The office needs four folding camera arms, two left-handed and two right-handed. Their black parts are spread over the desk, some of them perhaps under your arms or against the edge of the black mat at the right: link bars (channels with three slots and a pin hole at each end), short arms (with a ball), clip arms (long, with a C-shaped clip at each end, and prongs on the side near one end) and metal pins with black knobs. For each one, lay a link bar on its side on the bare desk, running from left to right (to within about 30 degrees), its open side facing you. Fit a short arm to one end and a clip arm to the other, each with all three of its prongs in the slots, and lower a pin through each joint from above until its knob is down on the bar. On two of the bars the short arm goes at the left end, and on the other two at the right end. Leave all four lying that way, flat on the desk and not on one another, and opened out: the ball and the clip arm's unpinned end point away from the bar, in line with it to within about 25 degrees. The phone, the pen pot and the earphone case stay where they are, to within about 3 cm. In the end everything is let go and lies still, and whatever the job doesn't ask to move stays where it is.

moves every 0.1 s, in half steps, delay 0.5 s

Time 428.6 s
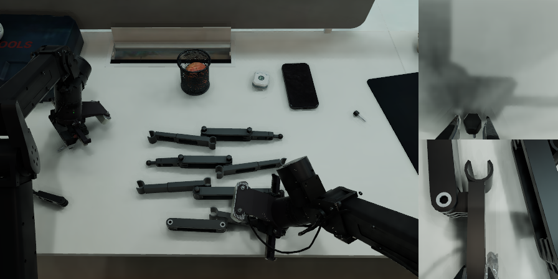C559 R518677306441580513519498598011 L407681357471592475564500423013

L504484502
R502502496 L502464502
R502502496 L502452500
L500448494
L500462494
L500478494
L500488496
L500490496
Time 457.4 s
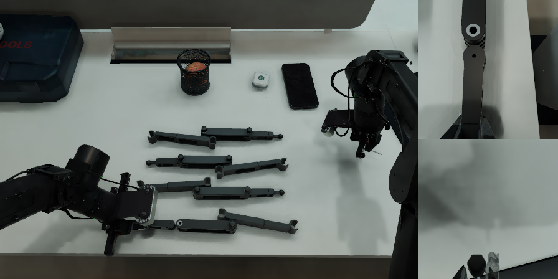C559 R596672347533593482548500588013 L465677304560580495493499400014

L504504500
L498504502
L500504502
L502504502
L502504502
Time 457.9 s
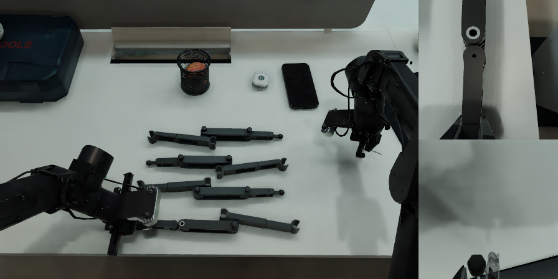C559 R596672347533593482548500588013 L467677304560580494493499400014

L500504502
L498504502
L496504502
L496504502
L496504502
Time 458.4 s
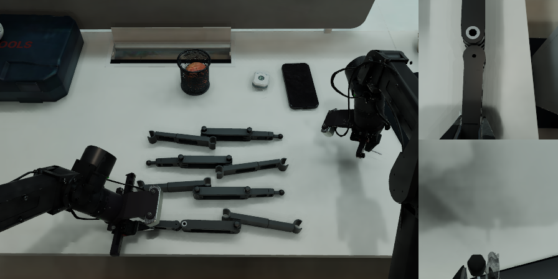C559 R596672347533593482548500588013 L468677303560580494493498400014

L496504502
hold
hold
hold
hold
L496500500
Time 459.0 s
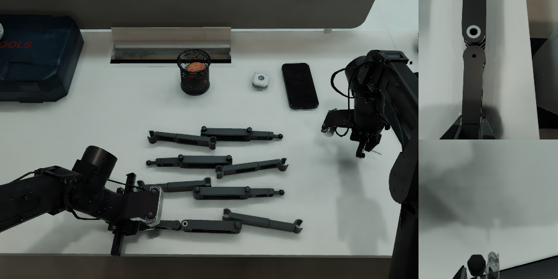C559 R596672347533593482548500588013 L468678304560580495493499400014

L494500500
L496496498
L498494498
L500494498
L500496500
L500496500
L500496500
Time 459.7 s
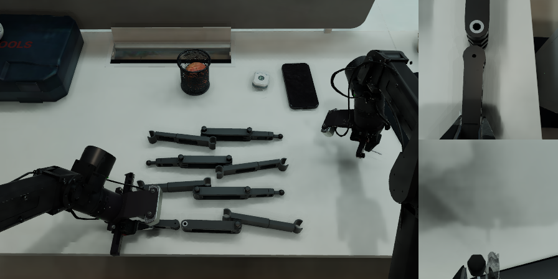C559 R596672347533593482548500588013 L467678304559580495494498400014

L502496500
hold
hold
hold
L504500500
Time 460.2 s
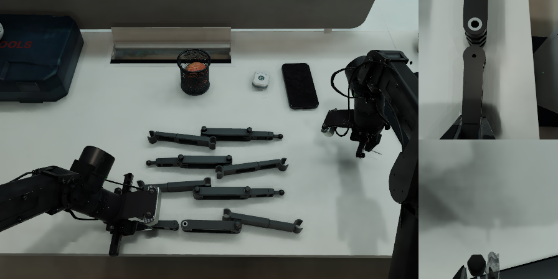C559 R596672347533593482548500588013 L467678304559580495494498400014

L506500498
L508500500
L510500502
L512502501
L506502502
L500504504
L504504502
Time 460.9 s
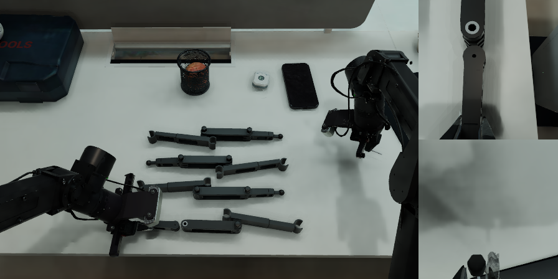C559 R596672347533593482548500588013 L467677303559580495493499400014

L508504502
L506504502
L500506502
L500504502
L504504502
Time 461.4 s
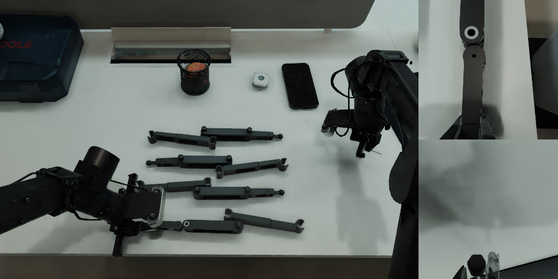C559 R596672347533593482548500588013 L469677303560580495493499400014

L504504502
L502504502
L500504502
hold
hold
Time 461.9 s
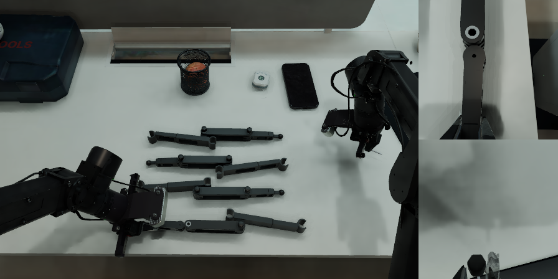C559 R596672347533593482548500588013 L470677303560580495493499400014

hold
hold
hold
L496500498
L492500498
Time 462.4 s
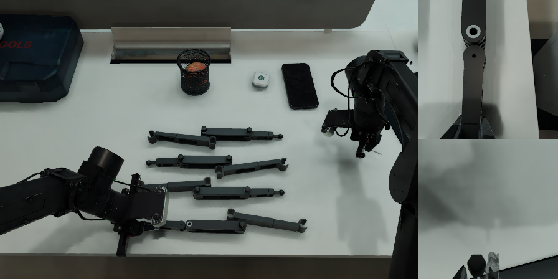C559 R596672347533593482548500588013 L470678303560580495493499400014

L492494500
L494488500
L496488500
L498492500
L500496500
L500496500
L500496500
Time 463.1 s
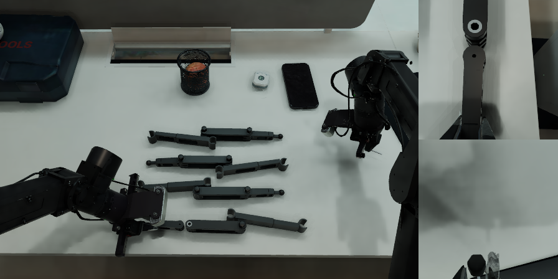C559 R596672347533593482548500588013 L469677304559581495494498400014

hold
hold
hold
L504498500
L506500498
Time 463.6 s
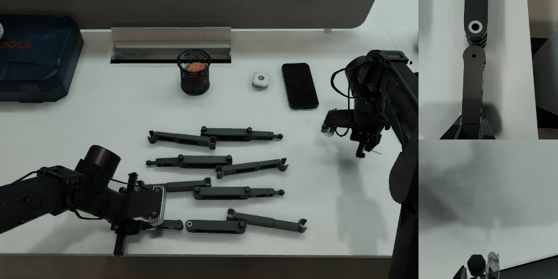C559 R596672347533593482548500588013 L469677304559581495494498400014

L508500498
L508500500
L510500500
L512502499
L508502502
L502504504
L504504502
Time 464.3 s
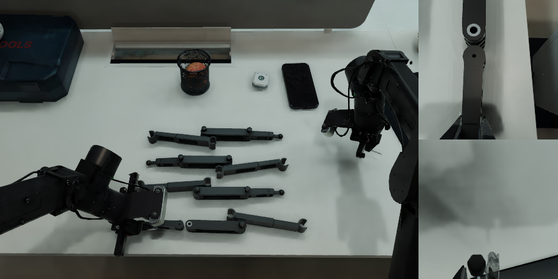C559 R596672347533593482548500588013 L470676303559580495493499400014

L510504502
L506504502
L500506504
L500506504
L504504502
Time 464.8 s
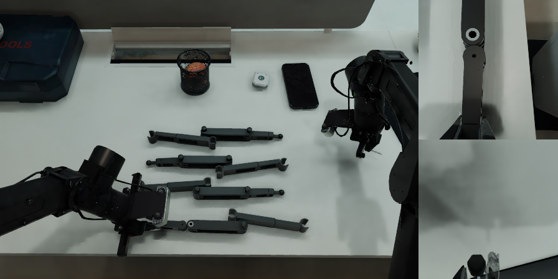C559 R596672347533593482548500588013 L471676303560580495493499400014

L504504502
L502504502
L500504504
L498504504
L498504504
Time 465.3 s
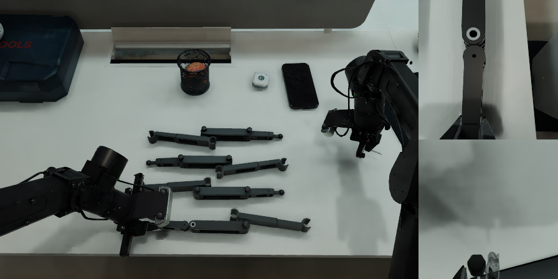C559 R596672347533593482548500588013 L473677303560580494493498400014

L498504502
hold
hold
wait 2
L496500500502498500490
L494500500
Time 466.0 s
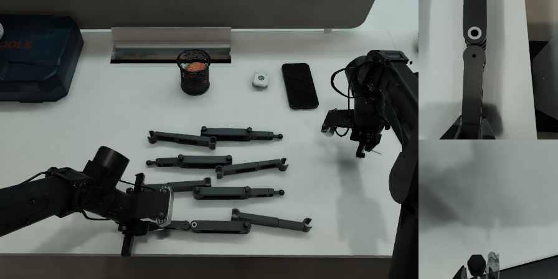C559 R596672347533593482548500588013 L473677303560580495493499400014

L494500498502496500490
L496502496502494498490
hold
hold
hold
hold
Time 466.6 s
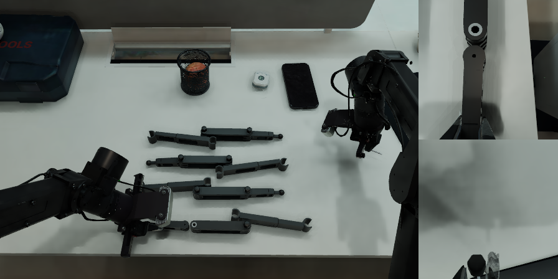C559 R596672347533593482548500588013 L472677303559580496495499400014

hold
hold
L500502500
L502504500
L504504500
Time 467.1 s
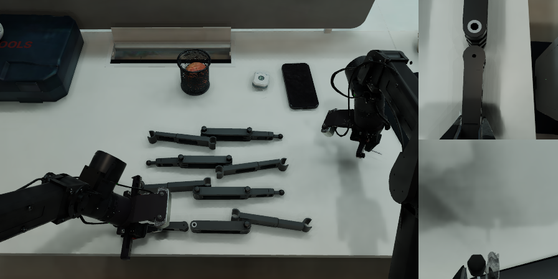C559 R596672347533593482548500588013 L472678303560580498497500400014

L506502498
L510502498
L512502499
L506504500
hold
L504502502
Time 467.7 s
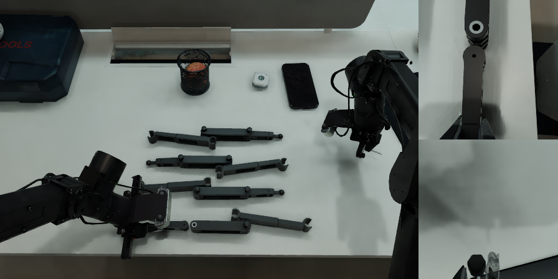C559 R596672347533593482548500588013 L472678303560580498497500400014

L510502500
L506504500
L502504502
L502504502
L506502502
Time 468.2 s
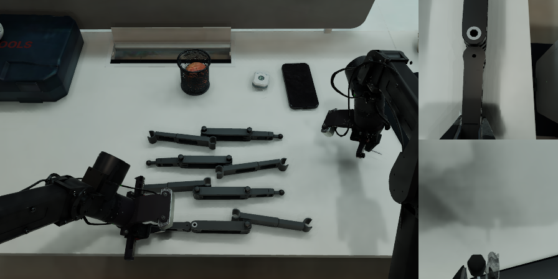C559 R596672347533593482548500588013 L474678303560580498497500400014

L504502500
hold
hold
hold
L506502502498500504490
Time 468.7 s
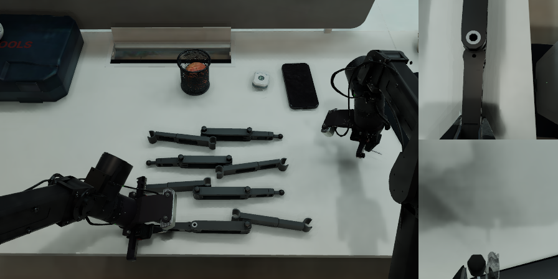C559 R596672347533593482548500588013 L475678302560580498497500400014

L510500502
L510500500
L510502498498500504490
L506502498
hold
hold
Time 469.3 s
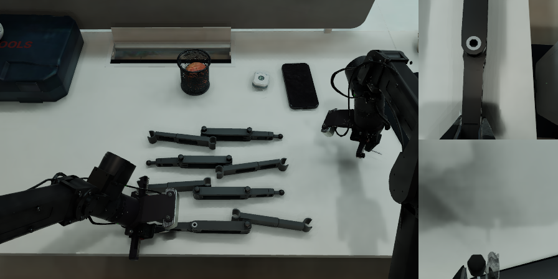C559 R596672347533593482548500588013 L476678303560580498496500400014

hold
R490496496506500498490 L498502500498500502514
R478492493510498496490 L498502500498500502514
R455482484524498495490 L498502498500500502511
R433478475534498494490
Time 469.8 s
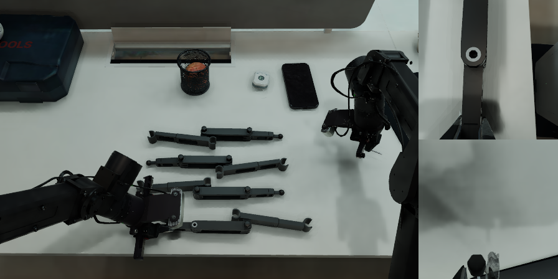C559 R596672347533593482548500588013 L478678303559581497496500400014

R416474468546500496490 L498488500
R408474466554500498490 L496476502
R396474463560502505490 L488458503
R388474459565502513490 L482446501
R380478455565504525490 L484456497
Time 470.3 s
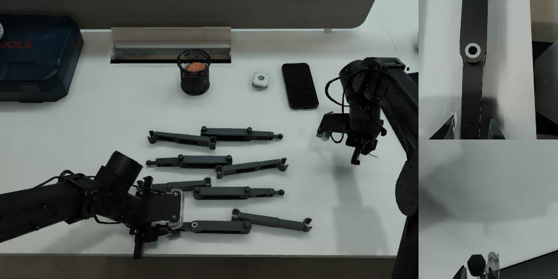C559 R588669341535593493546489588013 L477679302558582497496499400026

R374478454566504533490 L492472492
R370480452562504543490 L498486492
R370482450558504551490 L502492496
R370488450551504560490 L504494498
R368488448545502568490 L504494498
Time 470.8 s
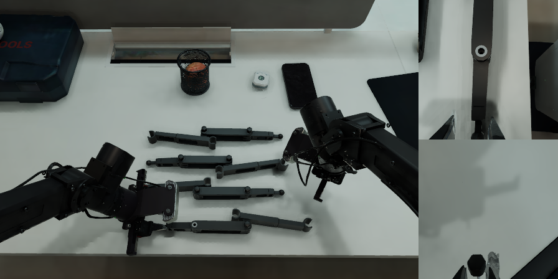C559 R562662328529589536546454576013 L474670304557582499498500400026

R368492448537502574490 L504494498
R367494446530500579490 L504494498
R378494449522498579490 L502496500
R384494453514496577490
R398496459507496570490
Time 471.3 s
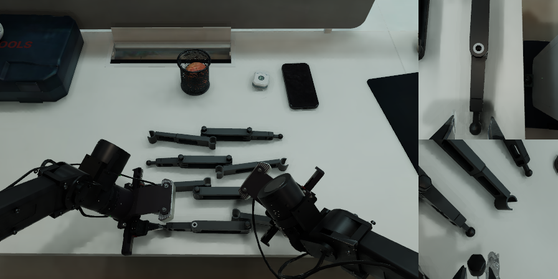C559 R531660312496571570564448556013 L474669303557582498497499400026

R408496462503494564490
R439492475502498548490
R465488488501500532490
R486490497501502518490
R494494500500502508490
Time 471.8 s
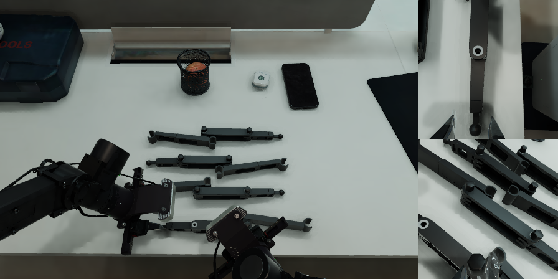C559 R504663298458548577581482556013 L474668303558581497497499400026

R498496500
hold
hold
hold
hold
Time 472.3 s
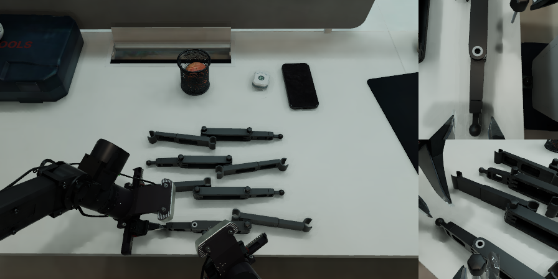C559 R496662294448539576582498557013 L474668303558581497497499400026

hold
hold
hold
hold
R494500508 L484486507498484504500
R489500519 L469470513494470508500
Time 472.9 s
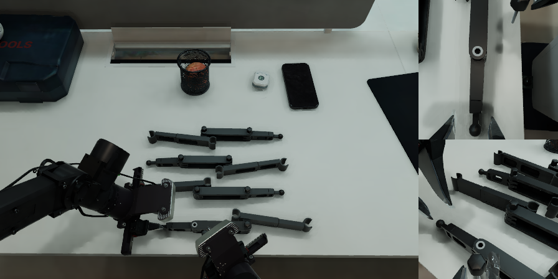C559 R495662294448538577583499556013 L474668303558581497497499400026

R475496533 L431446525491436516500
R466494544 L399430533485410523500
R471500533 L379432535483390523500
R481510521 L375442534483382521500
R488514509 L373458532487378515500
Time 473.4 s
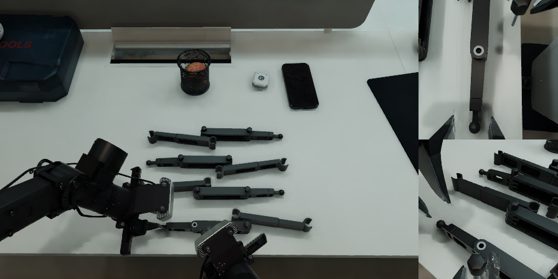C559 R495662296448538577583500556013 L472665304557582501504498400026

R492512502 L373466534493376512500
R496506500 L383482533498386508500
L393490531502396506500
L431494521504432504500
L463496514504464504500
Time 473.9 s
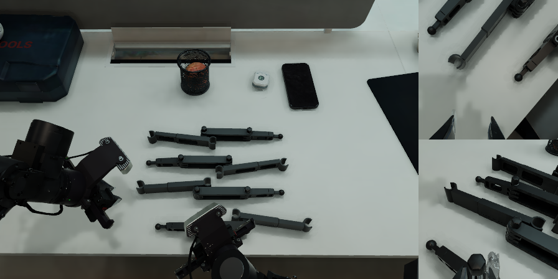C559 R490664303449538577583500555013 L447649313531590531576496436026

L484498511504484502500
L488498509504492504500
L490498506504496504500
L492498506502496504500
L492500504
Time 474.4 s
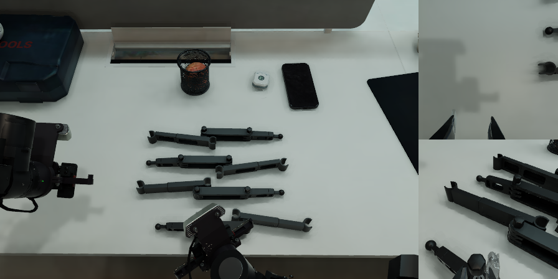C559 R490665303448537577583500556013 L428646317504591541600498495026

L492500504
L494498504
L496500502
hold
hold
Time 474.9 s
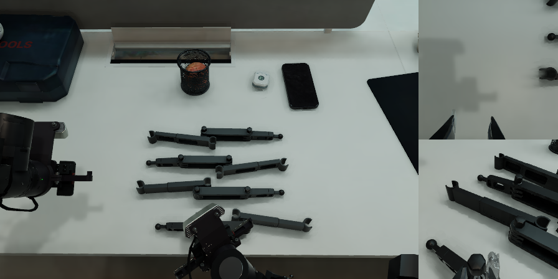C559 R490665303448538577583500556013 L428646318503591542600498497026

hold
hold
R500510500
R498518500
R500520500
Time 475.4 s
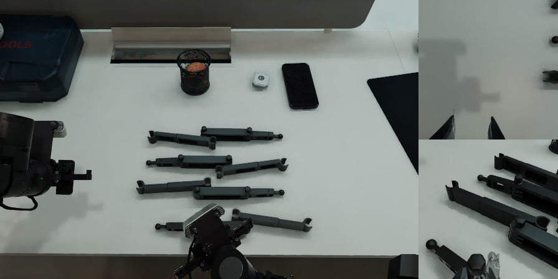C559 R490665303448538577583500556013 L427646318501590543600500499026

R500518500
R500510502
hold
hold
hold
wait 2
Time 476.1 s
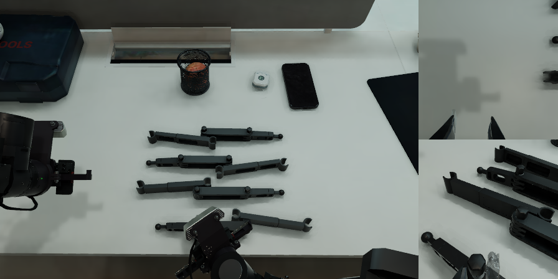C559 R490669303448538576583500556013 L427646318501590543600500499026

R498508500
R498518498
R500520498
R502518498
R500512498
R502512496
R502512496
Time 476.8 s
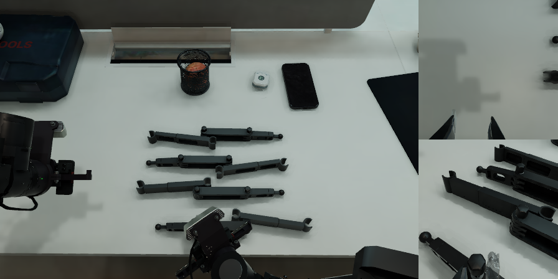C559 R490671303448538577583500556013 L427646318501590543600500499026

R502512496
R504512496
R504512496
R504512496
R504510496
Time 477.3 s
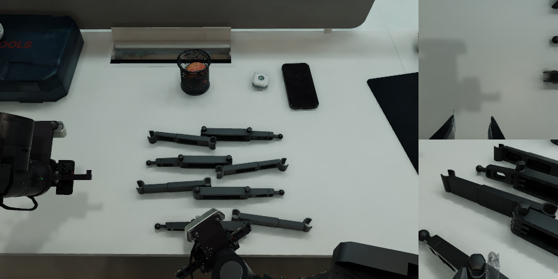C559 R489672303448535577583501556013 L427646318501590543600500499026

R504510496
R504510496
R504510498
R502510498
R502510498
R504510498
R502508498
R502508498
R502510496
R502502498
R502492498
R506494498
R508494498
R506498500
R504504502
R502506504
R502510504
R502510502
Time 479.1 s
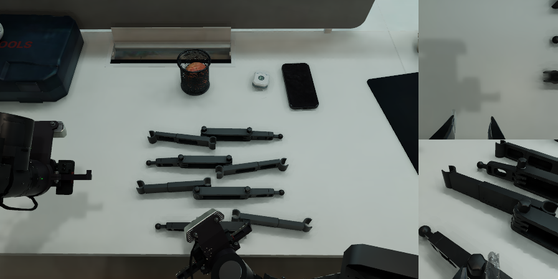C559 R490672302448538576582500557013 L427646318501590543600500499026

R504508500
R504508500
R504508498
R504508498
R504508500
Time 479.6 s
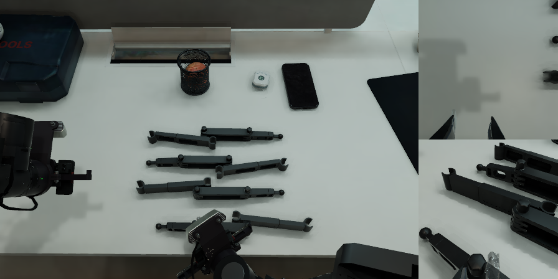C559 R490672303447536577583501556013 L427646318501590543600500499026

R504508500
R504508500
R504508500
R504508500
R504508500
R504508498
R504508498
R504508500498500498514 L500500500500500500534
R504508500498500498512 L500500500500500500534
R504504500500500496509 L500500500500500500520
R508502502
R508498502
R508498500
R516486489
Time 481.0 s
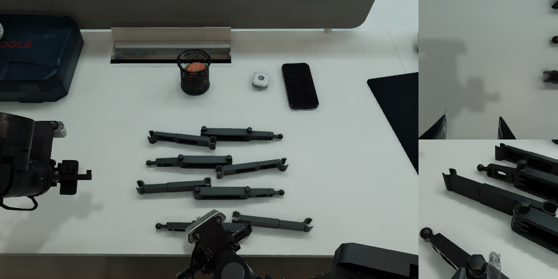C559 R489672302446536576582502558022 L427646318501590543600500499056

R523472479
R529458479500506502500
R529442485500508506500
R538428506500514504509
R549426522498518500509
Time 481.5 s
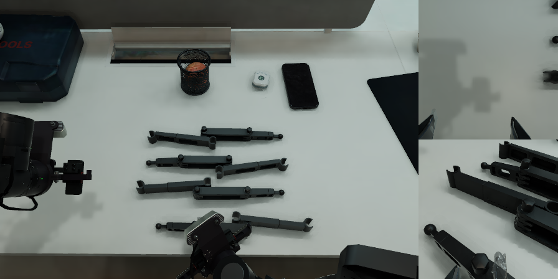C559 R491672301447538576581499558023 L427646318501590543600500499059

R561432529494520494511
R565434531492522494507
R574436533488522493510
R580436532486524493507
R592436536482526493511
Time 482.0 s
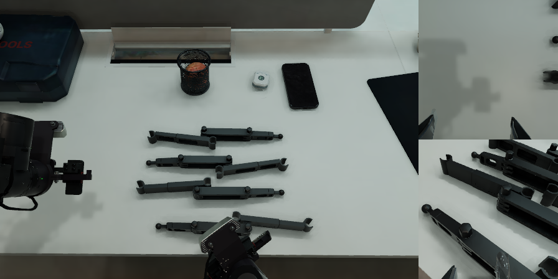C559 R501665297453547575583494555031 L427646318501590543600500499059

R600438538478528493508
R602444537476528497511
R600448538476528499507
R594456538478526501507
R588462538480524503500
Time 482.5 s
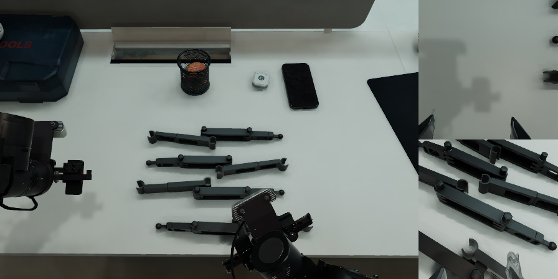C559 R523655303475564573591489540046 L427646318501590543600500499059

R584470538482524507500
R582472542484524509500
R576476543486524511500
R572478543490522510500
R544478536500512506500
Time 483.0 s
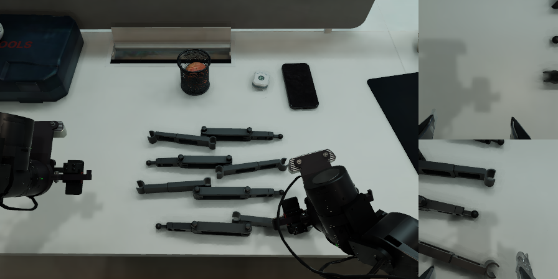C559 R549649309497583555598492518059 L427646318501590543600500499059

R517478531510504504500
R503476528514500501500
R501474528516500501500
R501474530516500499500
R501474530516500499500
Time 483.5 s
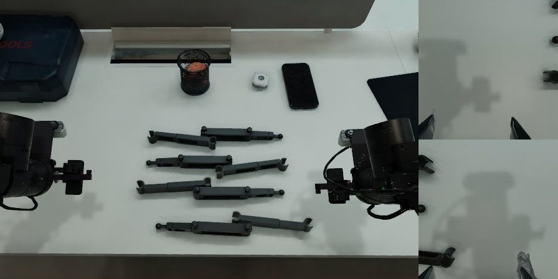C559 R568649313501593537600499498059 L427646318501590543600500499059

R501474530516500499500
R501474530516500499500
R501480524514500499500
R501486514510500500500
R502492508
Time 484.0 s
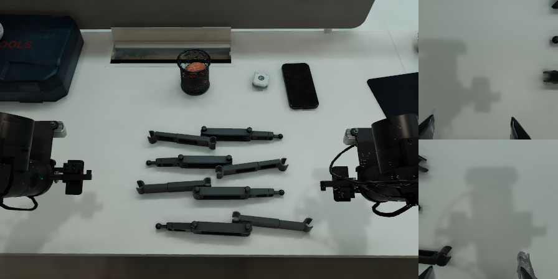C559 R568649313500593536600500499059 L427646318501590543600500499059

R502496504
hold
hold
hold
hold
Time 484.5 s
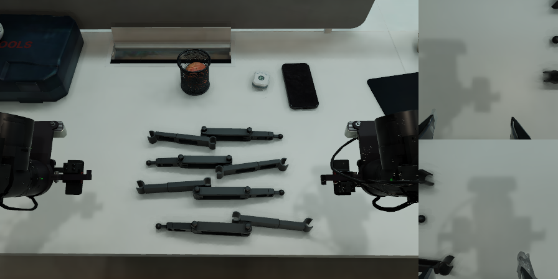C559 R568646317500591542600501500059 L427646318501590543600500499059

hold
hold
hold
hold
hold
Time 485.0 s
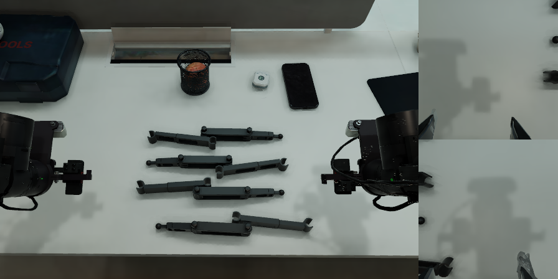C559 R568646317500591542600500500059 L427646318501590543600500499059

hold
hold
hold
hold
hold
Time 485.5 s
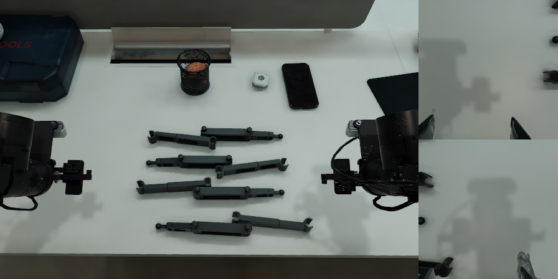C559 R568646317500591542600500500059 L427646318501590543600500499059

done
